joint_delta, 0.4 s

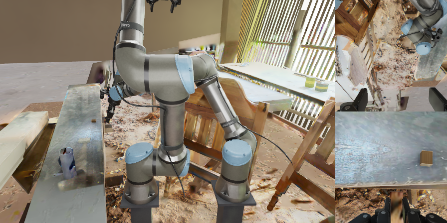R joints -29 -123 -77 -52 101 -41, 449 435 606, -1 39 -92, 98 21 7, 19. L joints -94 -71 -49 -111 102 167, 293 107 1198, 59 18 -78, -25 97 4, 88. Camera -853 108 1151, 93 -2 -36, -3 -100 0

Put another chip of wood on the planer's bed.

R549462634430454636481 L500500500500500500499
